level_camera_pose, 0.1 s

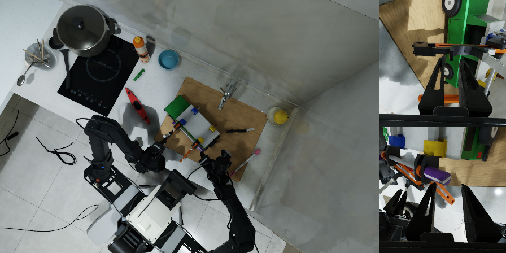R 75 1285 70, -29 72 63, 59 65 -48, 30. L -126 1322 133, 39 66 64, 48 -74 47, 15. Camera 1458, 1 99 16, 100 -1 0
R519821268471572563559565452030 L469830283539566564548426547015

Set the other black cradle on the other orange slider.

R527822269474572564566562457029 L466828283534570563555431548015
